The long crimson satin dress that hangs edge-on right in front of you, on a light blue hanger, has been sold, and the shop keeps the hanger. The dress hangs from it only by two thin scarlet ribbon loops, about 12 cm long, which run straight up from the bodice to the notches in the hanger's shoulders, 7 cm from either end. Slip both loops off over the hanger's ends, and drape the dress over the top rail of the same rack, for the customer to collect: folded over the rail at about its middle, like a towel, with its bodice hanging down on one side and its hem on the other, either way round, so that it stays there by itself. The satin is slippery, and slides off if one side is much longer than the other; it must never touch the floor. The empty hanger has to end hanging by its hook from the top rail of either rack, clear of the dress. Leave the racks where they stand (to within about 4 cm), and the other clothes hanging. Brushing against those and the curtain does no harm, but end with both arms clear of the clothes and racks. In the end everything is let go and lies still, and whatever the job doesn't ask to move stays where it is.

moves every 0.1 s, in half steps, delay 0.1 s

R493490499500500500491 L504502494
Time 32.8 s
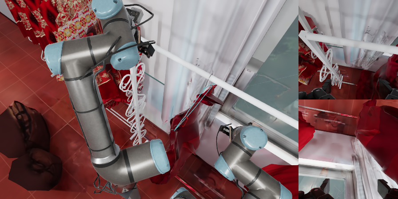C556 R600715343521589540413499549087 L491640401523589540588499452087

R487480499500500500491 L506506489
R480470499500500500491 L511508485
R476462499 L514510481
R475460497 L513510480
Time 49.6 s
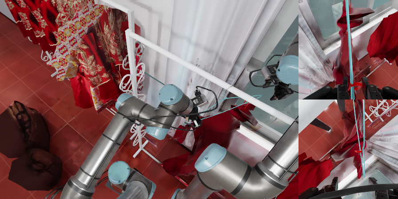C556 R628669370511599502483500599060 L560704358552584511521500402030

L509502501499508498490
L509500501499508498490
L507500501499508498490
L507502501500508500490
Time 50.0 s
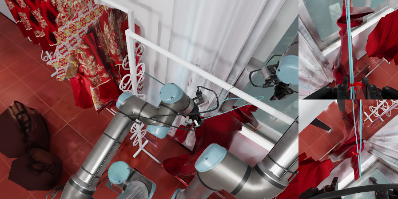C556 R628669370511599502483500599060 L561705358553584510518500402030

L507500501500508500490
L507502501500508500490
L509500501500508500490
L508500499500508500490
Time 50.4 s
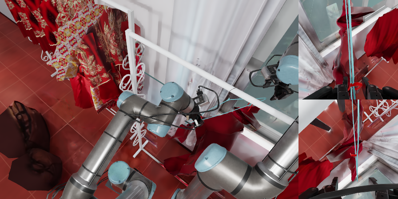C556 R628669370511599502483500599060 L562705358553584508515500401030

L508500499500506500490
L506500500
L504500499
hold
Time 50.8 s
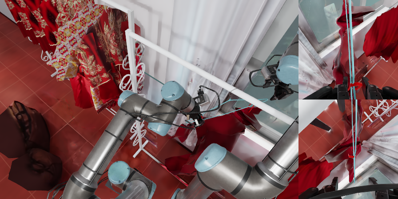C556 R628669370511599502483500599060 L563706358553584506512500401030

hold
hold
hold
hold
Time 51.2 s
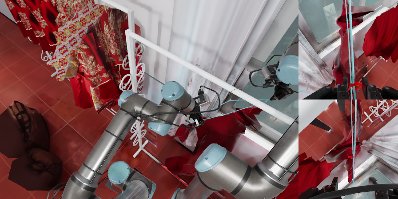C556 R628669370511599502483500599060 L563706358554584506512500401030

hold
hold
hold
hold
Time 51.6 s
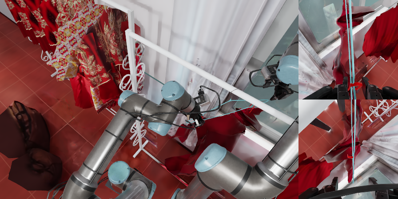C556 R627669370510599502483500599060 L563705358554584506512500401030

hold
R492510497499500513500
R485520495497500525500
R483524494495502530500
R480530493495502536500
R475534493494504539500
R478532494493502537500
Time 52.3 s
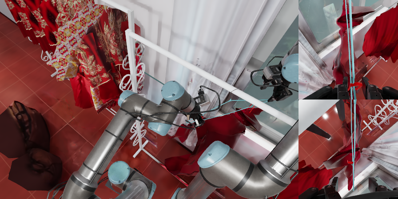C556 R625672369497600500484500599060 L563705358554584506512500401030

R476534494494504539500
R475534493493502542500
R478532494494502539500
R476534494494502539500
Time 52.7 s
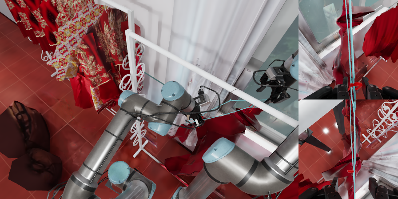C556 R622676369483598497485500599060 L563705358554584506512500401030

R476534494494504539500
R479532496495504536500
R481536497497502529500
R486536497497502520500
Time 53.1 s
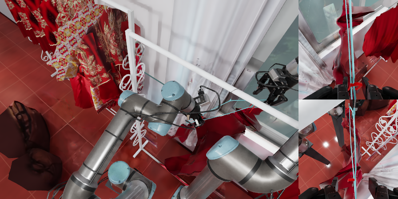C556 R619680368468594495486500599060 L563705358554584506512500401030

R488536498497502514500
R490532497499502509500
R492530497499502507500
R495522498
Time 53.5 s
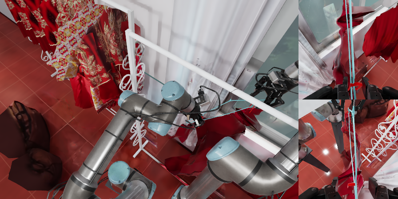C556 R618684368461592494486500599060 L563705358554584506512500401030

R495520498
R497518497
R497518497
R497518497
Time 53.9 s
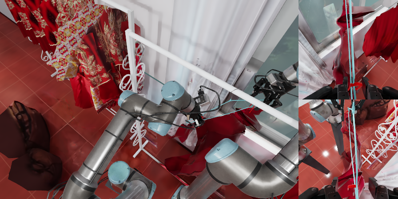C556 R617687368459591494487500599060 L563706358554584506512500401030

R497518499
R497516499
R497514499
R497512499
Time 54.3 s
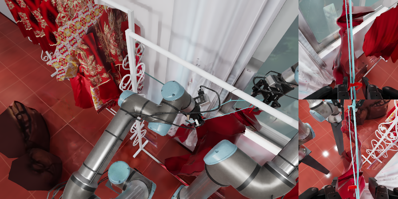C556 R617689368459591494487500599060 L563706358554584506512500401030

R497512499
R497510499
R497510499
R497508499
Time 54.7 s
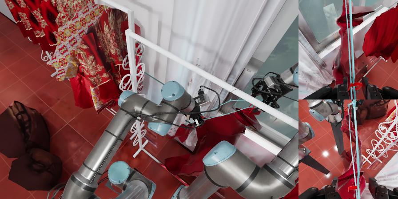C556 R617691368459591494487500599060 L563706358554584506512500401030

R497506499
R497506499502500499460
R497506499502500499460
R497506499500500500460
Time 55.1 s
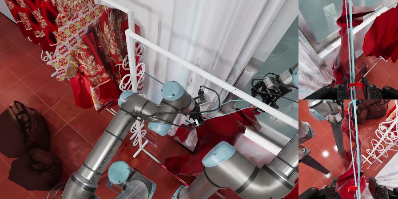C556 R616692368459591494487500599060 L563705358554584506512500401030

R497506499
R497506499500500500468
R497506499500500500483
R499502498500500500471
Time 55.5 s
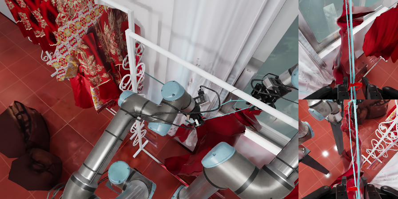C556 R616693368459591494487500599029 L563705358554584506512500401030

R500500500500500500471
R500498500500500500471
hold
hold
hold
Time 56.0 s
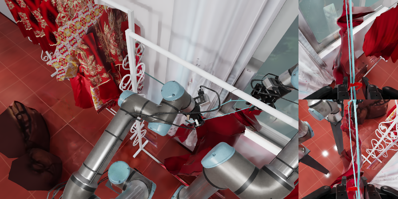C556 R616693368459591495487500599029 L563705358554584506512500401030

hold
hold
hold
hold
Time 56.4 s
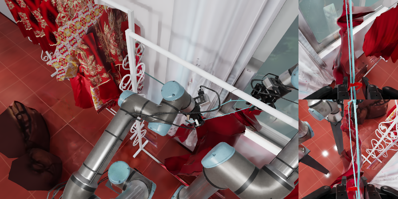C556 R616692368459591495487500599029 L563705358554584506512500401030

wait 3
R497490499 L493486499500502496490
R496482500 L485474500500502489490
R495476498499500503490 L475464497502500484490
R493472499 L471458497503500481490
R491474499499500507490 L464464495503500480490
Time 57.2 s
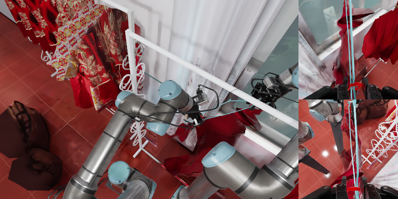C556 R616690368459591494487500599029 L561702358557582506511499401030

R491476499499500507490 L459470495502500478490
R493484499499498507490 L466480496501500482490
R493488499499500507490 L464490495501500482490
R493490499499500509490 L464496495503500481490
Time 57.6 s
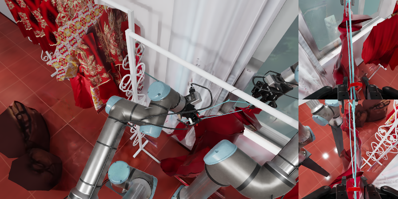C556 R615688368456590494487500599029 L558699357563577507511499401030

R495492498500500506490 L470500495503500486490
R495494498499500509490 L468510496502500484490
R496494500499500509490 L468516496502500484490
R497496499499500507490 L473518496502500484490
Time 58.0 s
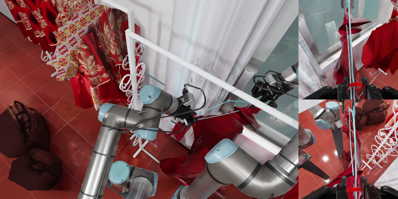C556 R614687367453588493486500599029 L554699357569572507511500401030

R497498499499500507490 L475526497503498486490
R497500499500500506490 L479532496501498487490
L481540497501498487490
L486534497500500489490
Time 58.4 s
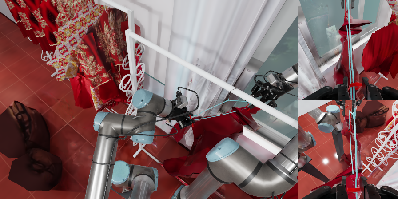C556 R613687367451587493486500599029 L551702357573568508511500401030

L490538497501500491490
R502502499499500503490 L496540500501500493490
R502502499 L497544499501500493490
R500504500 L500546500501500493490
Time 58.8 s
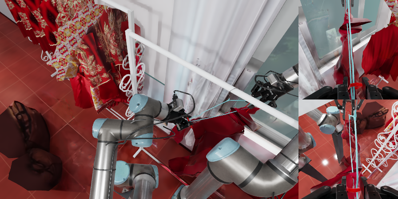C556 R613687367450586493486500599029 L549706356576565508511499401030

L502544499501500493490
L502542499
L502532499
R500502500 L502530499
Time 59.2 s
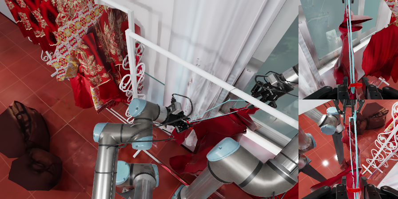C556 R613687367449586493486500599029 L550711356578562508511499401029

R500502500 L503528501
R500502500 L503528501501500497490
L503526501
R499500498 L502526499
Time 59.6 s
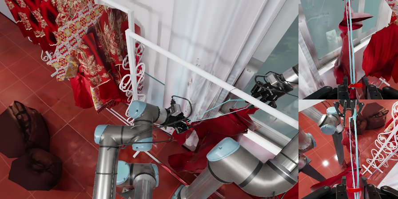C556 R613688367449586492486500599029 L550715356578562509511500401029

R500500500 L502524499
R500502500 L502522499501500497490
L502520499
L502518499
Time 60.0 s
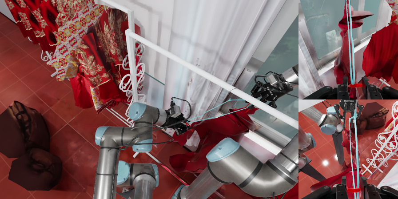C556 R613688367449586493486500599029 L550717356579561509511500401029

L502516499
L502514499
L502514499
L502512499
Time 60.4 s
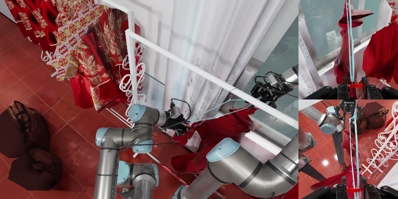C556 R613688367449586493486500599029 L551719356579560509511500401029

R498502501 L502512499
L500510500499500498490
L500510500
L500510500
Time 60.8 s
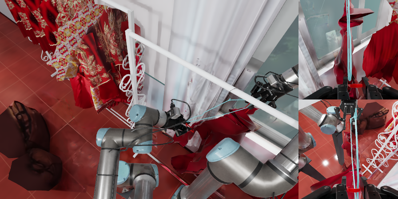C556 R613688367449586492486500599029 L551721357580560509511500401029

L500510500
L502510499
L502510499
L502510499
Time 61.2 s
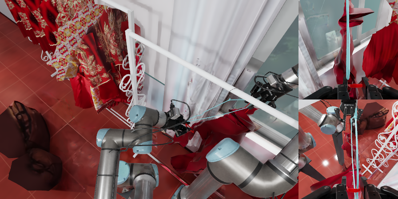C556 R613688367449586492486500599029 L551722357580559509511499401029

R502500499 L501510497
L499510498
L499508498
L499506498
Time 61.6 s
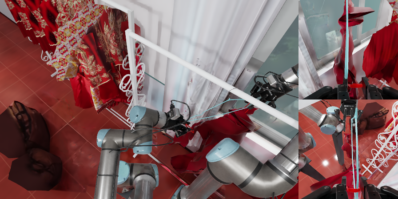C556 R613688367449586493486500599029 L551723357580559509511499401030

hold
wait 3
R500504500500506500490 L498504512502504499490
R500506500500510500490 L496506523502510499490
R501508502502516499490 L496508534502514499490
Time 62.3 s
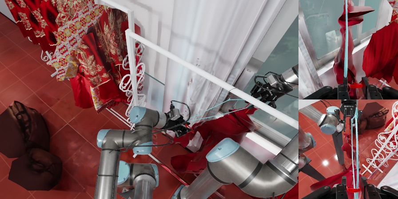C556 R613688367449586493487500599029 L551723357580559509511500401029

R499508503502514499490 L497504531499514498490
R499508503502516499490 L497504536499514498490
R499508503501516497490 L498502538499516498490
R499508503501518497490 L497502542499518498490
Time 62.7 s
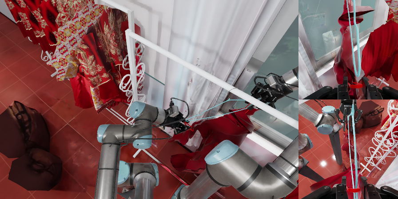C556 R613689367449586496492500600029 L551724360581559504505500400029

R497506503499516498490 L497502536500516500490
R497504503499518498490 L498498538500516500490
R497502503499518498490 L499496539500516500490
R499502503500520500490 L498494544500518500490
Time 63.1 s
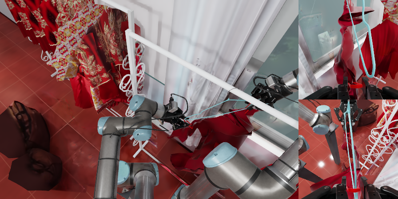C556 R613690368450587500499500600029 L550725365581559498498500400029

R499502503500520500490 L498492544500518500490
R499500503499520498490 L501488545500520500490
R499500503499518498490 L500484543500518500490
R501500502499518498490 L500480543500518500490
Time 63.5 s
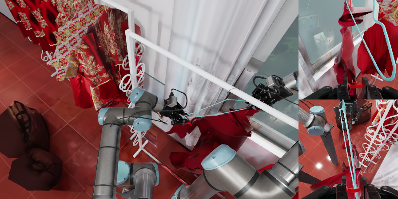C556 R613690368451587504507500600029 L550724370580559493491500400029

R501500502499516498490 L502480538500516500490
R503500501501514497490 L502472532501514502490
R503498501500512496490 L502466527501512504490
R503498501500510496490 L503460525501510504490
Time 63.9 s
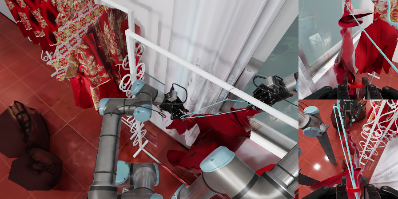C556 R614690368453588507515500599029 L550721375579560487483500401029

R503498503499508496490 L504460520501508504490
R505498502499508496490 L504458520501508504490
R505498502499508496490 L503456518500508504490
R505498502499508496490 L504454520500508504490
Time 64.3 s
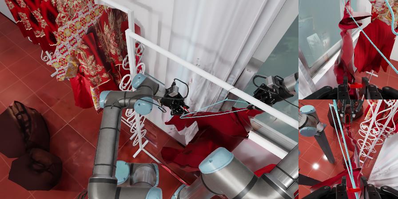C556 R614690368454589508518500598029 L550717377578561485480500402029

R505498502499508496490 L503454518500508506490
R504498500 L503464514501506504525
L504476509501504502525
L502486506501502502525
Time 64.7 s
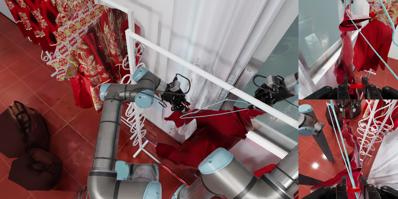C556 R615689368456589509521500598029 L551712379576563482477500403029

L503492503500500500525
L501496502500500500517
hold
hold
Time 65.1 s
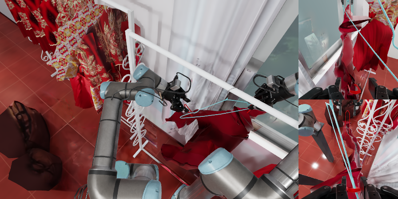C556 R615689368457590510521500598029 L551711380576563482477500403054

hold
hold
hold
hold
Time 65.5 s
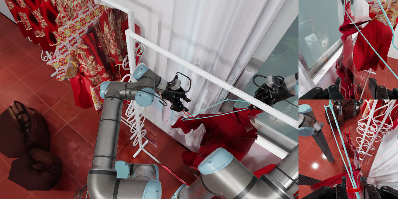C556 R615689368456590510522500598029 L551711380576563482477500403054

hold
hold
L490494502
L480488504
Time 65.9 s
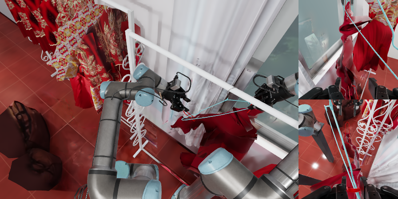C556 R615689368456590510522500598029 L551711380576563482477500403054

L480488504
R503500501 L474482506
R505500502501500497490 L470478506
R509498501 L467474505501498502500
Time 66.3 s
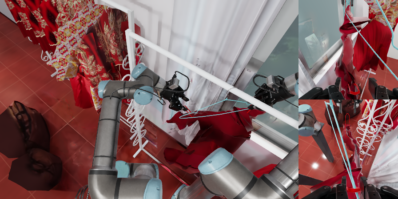C556 R615689368456590510522500598029 L549709380576563482477500403054

R512498502 L465470505
R513498501 L464468506500498504500
R515498500501500497490 L463468504
R518500501 L463468504500498504500
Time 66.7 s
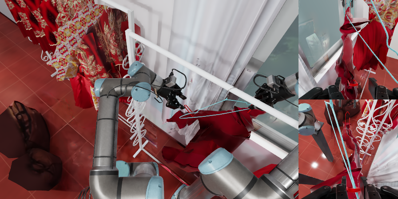C556 R616689368457590510521499598029 L545706381576563483477500403054

R524500501500500496490 L461470505500496504500
R531498503501500493490 L461470505502494506500
R540498503501500491490 L458472504502494506500
R545498504503502490490 L458472502502494506500
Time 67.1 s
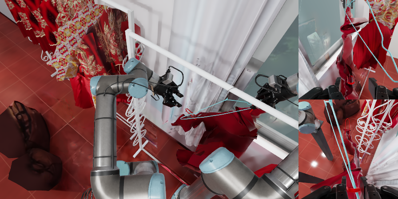C556 R618689368459590510521499598029 L540702382575564484479500402054

R546498503503502490490 L458472502501494508500
R547498505503502490490 L458472502501494508500
R547498505503502490490 L458472502501494508500
R549498504503502490490 L458472502501494508500
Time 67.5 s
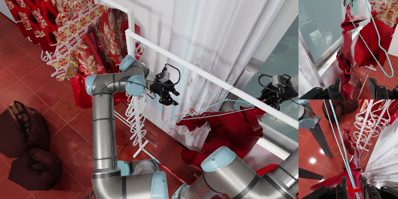C556 R623688369462592511522497598029 L535699382573567486481500402054

R538498502501502491490 L468478500500496506500
R538500504501502491490 L468478500500494506500
R538502504501504493490 L468476500500494506500
R541502505501504493490 L465474499500494506500
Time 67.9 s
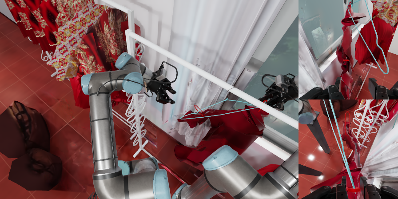C556 R628688369466593512522495597029 L531696382572569488484499401054

R545502505503506492490 L461472500501494508500
R545502505503506490490 L461472500501494508500
R548502507503506490490 L460470501501492508500
R548502507503506490490 L460470501501492508500
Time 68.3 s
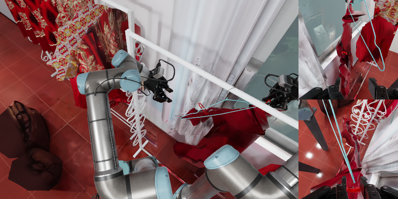C556 R633688370469594514524494597029 L526693382570571490486499401054

R548502507503506490490 L459470499503492507500
R541502505503504492490 L465476499502494506500
R535504506502506495490 L465476499502494506500
R529504508503508497490 L464476502500494506500
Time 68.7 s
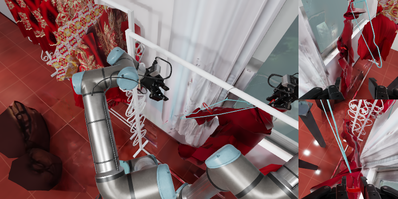C556 R638688370473595516526492596029 L522689383568573492489500401054

R523506510503510497490 L461476500501494508500
R522506511504512499490 L460474501501494508500
R520506511504512499490 L458474502501494508500
R519504510506514498490 L456474503501494508500
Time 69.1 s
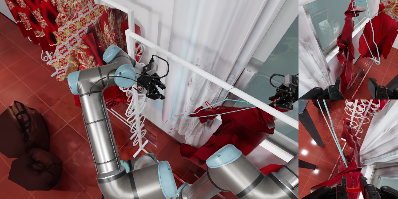C556 R641689371474595518529490595029 L517686383566575495492500400054

R519504510506514498490 L456474503501494508500
R518504508506514498490 L456476503500494506500
R516504507504512499490 L464480502500494506500
R514504507504510499490 L467480503500494506500
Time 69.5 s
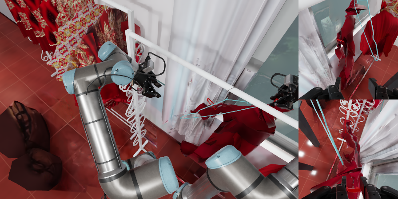C556 R643689373476595521534488593029 L512683383564577497494500400054

R512502508504510499490 L468480502500494506500
R509502507504510500490 L469482504500496504500
R507502508504510500490 L469482504500496504500
R507502508504510500490 L471484503500496504500
